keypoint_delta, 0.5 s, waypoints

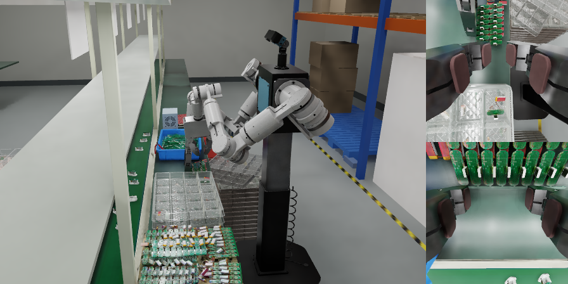R -161 938 2116, -9 100 -1, 7 -1 -100, 101. L -63 771 1946, 3 86 51, 99 -9 8, 35. Camera 955, 0 34 94, 100 0 0

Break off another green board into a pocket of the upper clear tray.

R500500500500500500500500500 L489633555499477530509480531
